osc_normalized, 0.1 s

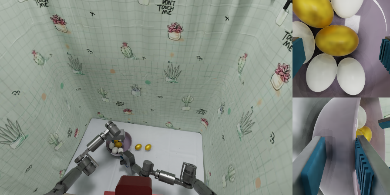R 428 171 61, 60 65 -46, 48 17 86, 25. L 527 212 90, 15 -4 -99, 12 -99 6, 69. Camera -63 -39 1223, 69 3 -72, 6 -100 1

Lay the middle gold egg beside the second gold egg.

[0.000, 0.000, 0.000, 0.000, 0.000, 0.000, 0.46, 0.000, -0.009, -0.031, -0.002, 0.010, 0.011, -0.86]
